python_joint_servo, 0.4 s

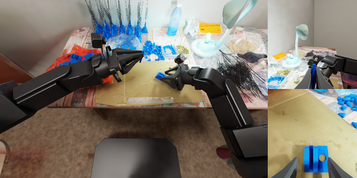R joints -11 25 11 -99 -39 40 51, 528 -124 32, 47 69 -54, 83 -56 0, 44. L joints 35 -41 -58 110 53 -19 9, 472 9 212, 25 -94 24, -97 -26 1, 7. Torso joints 126. Base. Camera 220 26 445, 50 -1 -87, 1 -100 1
right.servo_j([-0.184, 0.429, 0.200, -1.728, -0.673, 0.695, 0.891])
right.gripper.move(0.044)
left.servo_j([0.613, -0.717, -1.007, 1.926, 0.926, -0.334, 0.154])
left.gripper.move(0.007)
torso.move(0.126)
base.move(0.000, 0.000, 0.000)

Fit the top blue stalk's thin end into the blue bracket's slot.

right.servo_j([-0.194, 0.412, 0.211, -1.709, -0.655, 0.696, 0.881])
left.gripper.move(0.000)
base.move(0.000, 0.000, 0.001)
